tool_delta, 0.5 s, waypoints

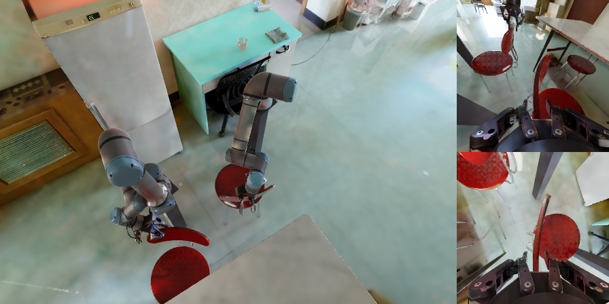R 123 1510 601, -2 99 12, -21 -12 97, 43. L -343 1509 397, 62 78 -3, 11 -14 -98, 46. Camera 1455, 0 86 51, 100 0 0

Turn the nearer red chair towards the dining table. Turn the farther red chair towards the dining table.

R501500502500500501457 L501500503501501499455
